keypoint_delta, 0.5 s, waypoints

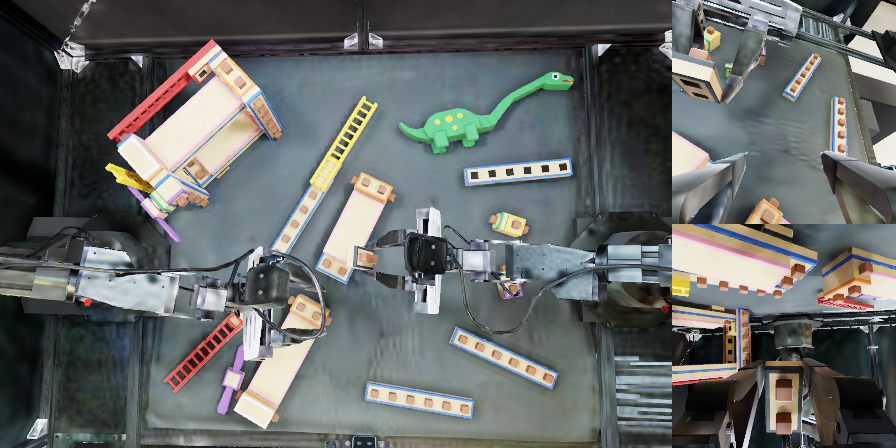R 15 708 17, -91 42 3, -5 -4 -100, 30. L -65 680 -57, 83 53 -14, 4 -31 -95, 54. Camera 862, -6 99 10, 100 6 0

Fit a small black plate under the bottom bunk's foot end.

R502498491485470464491474524 L478513536523462512533430528
